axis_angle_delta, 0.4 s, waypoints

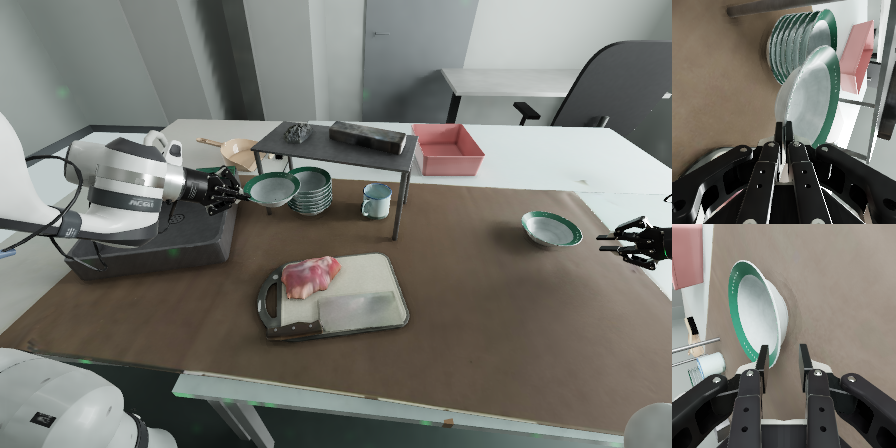R 556 -627 72, 58 55 -60, -44 -41 -80, 29. L 515 326 192, 57 -58 -59, 41 -42 81, 5. Camera -73 3 623, 75 11 -65, 12 -99 -2

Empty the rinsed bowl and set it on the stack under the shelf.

right position: 0.8 1.3 -0.5; gripper: 3.0
left position: 5.0 -3.1 -0.3; rotation: -0.05 -0.02 1.00 7.3; gripper: 0.0
